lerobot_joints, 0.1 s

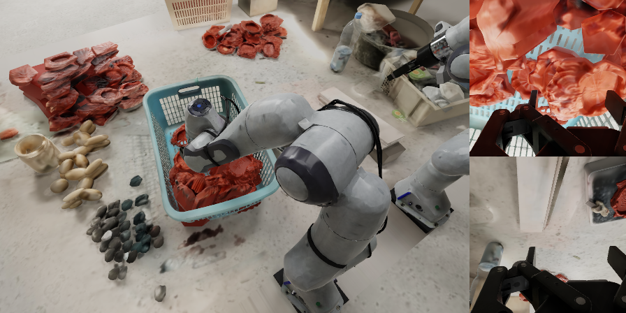R joints -3 -62 -8 -161 -3 127 -8, 348 -359 387, 46 2 -89, 1 100 3, 88. L joints -5 8 15 -132 -9 154 13, 577 408 173, 26 0 -97, -5 100 -1, 81. Camera -19 605 1035, 48 -30 -82, -53 -85 0
{"right_j1.pos": -3.1, "right_j2.pos": -62.0, "right_j3.pos": -8.3, "right_j4.pos": -161.3, "right_j5.pos": -2.5, "right_j6.pos": 126.6, "right_j7.pos": -7.6, "right_grip.pos": 99, "left_j1.pos": -5.2, "left_j2.pos": 7.6, "left_j3.pos": 15.2, "left_j4.pos": -132.3, "left_j5.pos": -9.3, "left_j6.pos": 154.4, "left_j7.pos": 13.5, "left_grip.pos": 92}

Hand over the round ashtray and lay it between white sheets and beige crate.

{"right_j1.pos": -3.1, "right_j2.pos": -62.0, "right_j3.pos": -8.3, "right_j4.pos": -161.3, "right_j5.pos": -2.5, "right_j6.pos": 126.6, "right_j7.pos": -7.6, "right_grip.pos": 99, "left_j1.pos": -5.0, "left_j2.pos": 13.5, "left_j3.pos": 14.2, "left_j4.pos": -130.8, "left_j5.pos": -11.7, "left_j6.pos": 159.0, "left_j7.pos": 14.8, "left_grip.pos": 93}
